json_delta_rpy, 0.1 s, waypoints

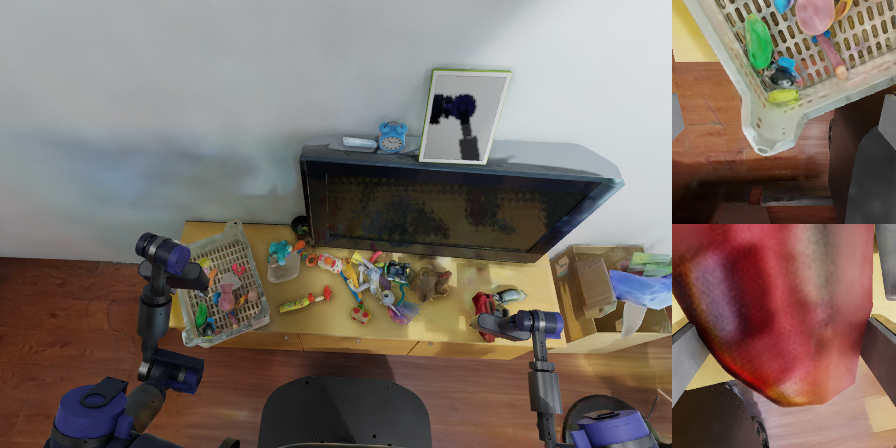R 395 -474 44, 13 -3 -99, -26 -97 -1, 67. L 412 473 303, -2 1 -100, -3 -100 -1, 90. Camera 56 34 1436, 47 2 -88, 4 -100 0

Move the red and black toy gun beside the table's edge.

{"right": {"position": {"x": 8.7, "y": -9.8, "z": 5.8}, "rotation": {"roll": -0.2, "pitch": -0.1, "yaw": 0.3}, "grip": 0.67}}
